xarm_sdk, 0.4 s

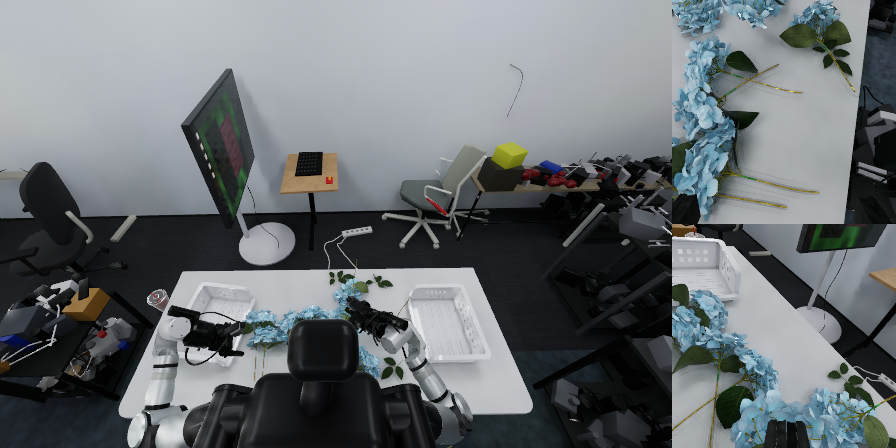R 400 -100 332, 60 67 -43, 79 -56 23, 0. L 280 322 326, 11 -68 -73, -96 -27 10, 88. Camera -121 -58 1366, 70 1 -71, 0 -100 -1
right.set_servo_cartesian([400.0, -100.4, 332.3, 151.7, -60.9, 79.8])
right.set_gripper_position(2)
left.set_servo_cartesian([280.5, 321.6, 325.6, 172.4, -42.7, -69.3])
left.set_gripper_position(850)

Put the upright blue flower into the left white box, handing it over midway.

right.set_servo_cartesian([401.6, -95.8, 381.6, 150.0, -60.8, 81.2])
right.set_gripper_position(0)
